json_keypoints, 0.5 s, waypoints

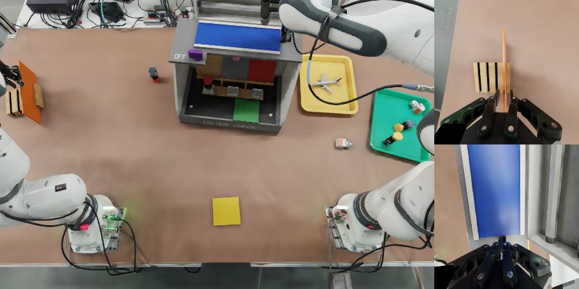R 555 -213 374, 13 -8 -99, 98 -13 14, 0. L 532 908 144, 1 1 -100, 33 -94 0, 26. Camera -88 16 1042, 35 1 -94, 0 -100 -1
{"right": {"points": [539.6, -203.6, 492.3, 545.4, -211.6, 372.2, 565.5, -214.3, 375.1]}, "left": {"points": [531.8, 907.5, 264.4, 540.1, 886.7, 144.3, 524.8, 929.9, 144.5]}}

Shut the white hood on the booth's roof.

{"right": {"points": [497.0, -239.7, 551.4, 481.8, -246.8, 428.8, 541.7, -250.1, 436.4]}, "left": {"points": [529.4, 821.7, 305.9, 546.1, 799.2, 186.5, 530.6, 847.5, 186.0]}}
